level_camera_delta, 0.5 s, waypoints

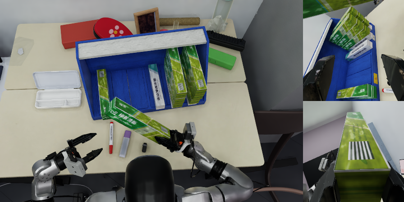R 30 774 228, -79 -57 20, -5 39 92, 36. L -165 780 196, 82 17 54, 21 79 -58, 59. Camera 1035, 1 91 40, 100 -1 0

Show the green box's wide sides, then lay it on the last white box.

R502523514500529484487 L501510527485477485501
